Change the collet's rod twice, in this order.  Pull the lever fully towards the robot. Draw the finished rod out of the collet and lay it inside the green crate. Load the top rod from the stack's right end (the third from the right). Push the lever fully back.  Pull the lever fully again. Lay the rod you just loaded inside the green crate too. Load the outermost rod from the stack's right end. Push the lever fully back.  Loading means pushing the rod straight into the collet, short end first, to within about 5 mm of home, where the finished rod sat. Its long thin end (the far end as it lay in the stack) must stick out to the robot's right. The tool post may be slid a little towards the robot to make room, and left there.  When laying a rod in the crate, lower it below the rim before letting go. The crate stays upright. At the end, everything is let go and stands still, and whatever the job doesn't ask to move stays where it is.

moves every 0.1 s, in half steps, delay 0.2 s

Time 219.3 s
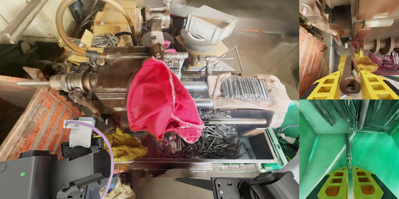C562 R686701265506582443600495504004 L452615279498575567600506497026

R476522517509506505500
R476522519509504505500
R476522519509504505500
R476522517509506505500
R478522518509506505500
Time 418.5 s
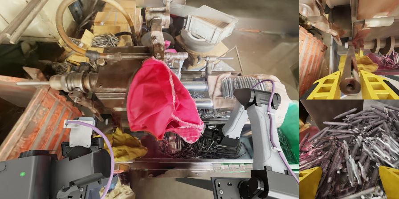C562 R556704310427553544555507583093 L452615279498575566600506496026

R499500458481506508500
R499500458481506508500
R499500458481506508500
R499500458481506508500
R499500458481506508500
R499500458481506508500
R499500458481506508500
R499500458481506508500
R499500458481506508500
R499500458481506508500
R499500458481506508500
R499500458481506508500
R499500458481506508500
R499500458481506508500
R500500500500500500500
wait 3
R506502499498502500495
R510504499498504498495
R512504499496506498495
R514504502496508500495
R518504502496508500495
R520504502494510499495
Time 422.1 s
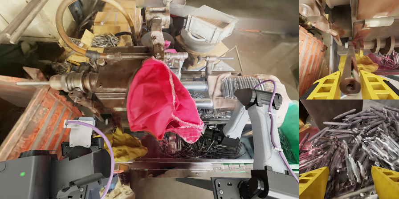C562 R557704310427552544555507583066 L452615279498575566600506496026

R514506504496508498495
R514504504496506498495
R514504504496506498495
R514504504496506498495
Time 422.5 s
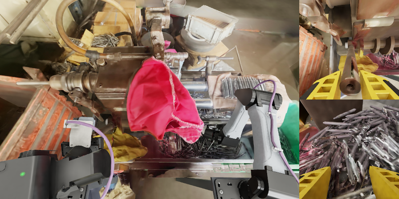C562 R557704310427552544555507583060 L452615279498575566600506496026

R514504504498506498495
R514504504498506498500
R513504506498506498500
R513504506498506498500
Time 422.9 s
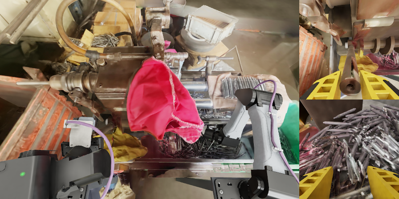C562 R557704310427552544556507583053 L452615279498575566600506496026

R513504506498506498500
R500490502503500506500
R488478499506492517500
R480468498509488523500
R476460501515484528500
R475462503515484524500
R481468506516486520500
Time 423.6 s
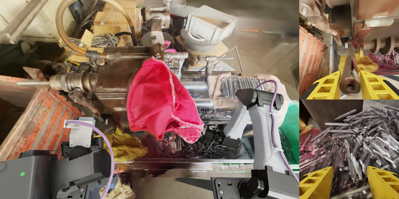C562 R557703309425549544555510583053 L452615279498575566600506496026

R485476508514488516500
R489478509513490513500
R491482509513490511500
R491482509511492509500
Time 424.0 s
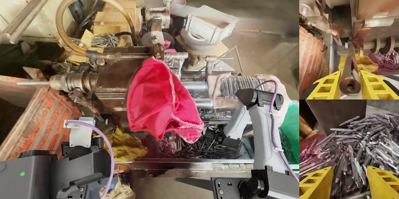C562 R555701308422545543552511584053 L452615279498575566600506496026

R491484511511492509500
R491484511511492509500
R493484511511492509500
R493484511511492509500
R493484511511492509500
R493484511511492509500
R491484511511492509500
R493486511509492509500
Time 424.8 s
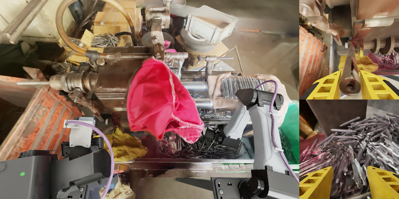C562 R555701308421545542552511585053 L452615279498575566600506496026

R495490509507494507500
R495492508508496505500
R497492508506496505500
R497494506506496503500
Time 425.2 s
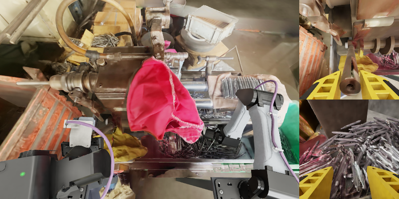C562 R555700309420542542550510586053 L452615279498575566600506496026

R497494506504496504500
R497494506506496503500
R497494508506498503500
R499494508506498503500
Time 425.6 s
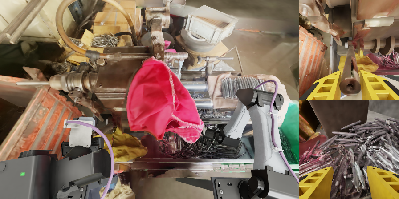C562 R554700309419542542550509586053 L452615279498575566600506496026

R497494508
R497494506
R497494506
R497494506
R499496510504498502540
R499498512504498500540
R500500516504500498521
R502502518
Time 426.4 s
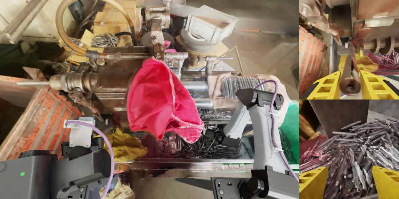C562 R555700309419541542550509586092 L452615279498575566600506496026

R504504521504502496500
R506506523503502494500
R504506519
R504506517
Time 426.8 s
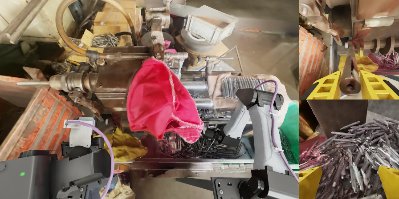C562 R555700310419541543550508586092 L452615279498575566600506496026

R504506515
R505504513
R505506513
R505506513
R505504513
R505506513
R503506512
R505506513
R505504513
R505504513
R505506513
R504508517501504494500
R506512519499504490500
R506516523499506488500
R507518525500506486500
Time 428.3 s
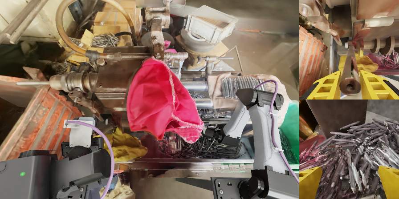C562 R555700310420541543550508586092 L452615279498575566600506496026

R508518523500506486500
R510516521500508486500
R512516521499508488500
R512516521499508488500
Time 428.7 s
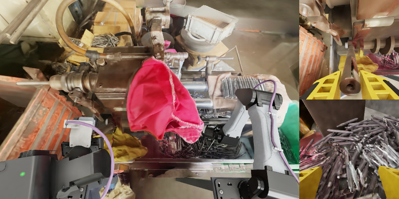C562 R556701311422545543552507585092 L452615279498575566600506496026

R510514519499506488500
R510512517499506488500
R508510517501504490500
R506508517501504492500
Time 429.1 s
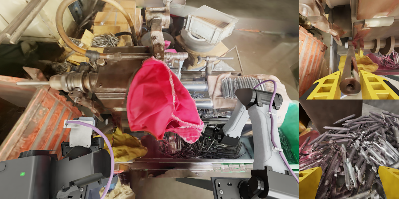C562 R557703312425549545554507584092 L452615279498575566600506496026

R504506517503504494500
R504506517503502494500
R502504516503502494500
R502506514503502494500
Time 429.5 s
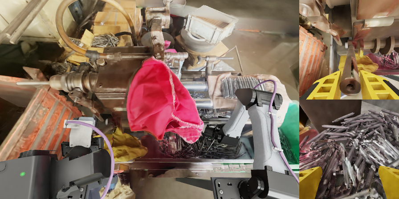C562 R557703312425549545555507583092 L452615279498575566600506496026

R502506514503502494500
R502506516503502494500
R502506516503502494500
R502506514503502494500
R502504514503502494500
R502504514503502494500
R502506514503502494500
R506506517503504494495
R510504517503504494495
R514506518503506494495
R516506518503506494495
R512504517503506494495
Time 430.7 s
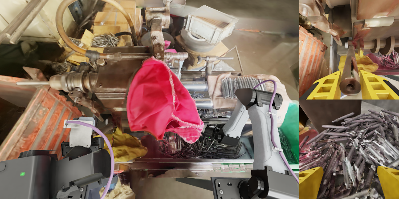C562 R557703312425549545555507583087 L452615279498575566600506496026

R512504517503506494495
R510504517503504494495
R510506517503504494495
R510504517503504494495
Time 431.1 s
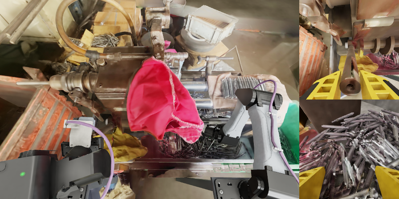C562 R557703312426549545555507583081 L452615279498575566600506496026

R510504517503504494495
R510506515503504494495
R510504517503504494500
R510506517503504494500
